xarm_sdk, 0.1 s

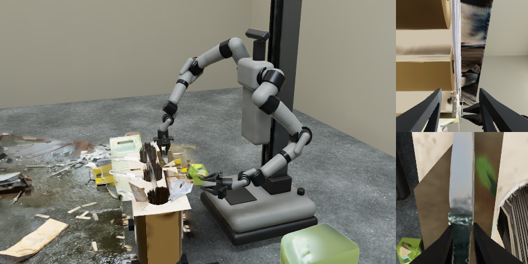R 419 -189 19, 1 10 -99, 99 -14 0, 21. L 340 178 11, 91 -42 -1, 0 -2 100, 41. Camera 925 1694 854, -33 -88 -34, -94 35 0
right.set_servo_cartesian([419.4, -189.1, 19.4, -180.0, -5.8, 82.0])
right.set_gripper_position(201)
left.set_servo_cartesian([339.6, 177.9, 10.7, 90.3, -1.0, 65.4])
left.set_gripper_position(388)

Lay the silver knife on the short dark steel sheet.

right.set_servo_cartesian([419.4, -189.1, 19.4, -180.0, -5.8, 81.9])
right.set_gripper_position(77)
left.set_servo_cartesian([339.5, 175.2, 10.6, 90.2, -0.6, 65.5])
left.set_gripper_position(387)
